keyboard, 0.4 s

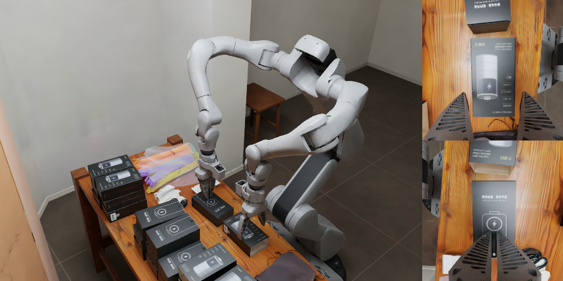R -15 1271 1420, 0 100 -1, -75 -1 -66, 6. L 165 1269 1207, -1 100 1, 80 0 60, 114. Base. Head 0 49. Camera 1353, 0 56 83, 100 0 0

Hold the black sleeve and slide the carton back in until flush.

R> a1 r2 w3 i1 z28 L> d1 f1 s1
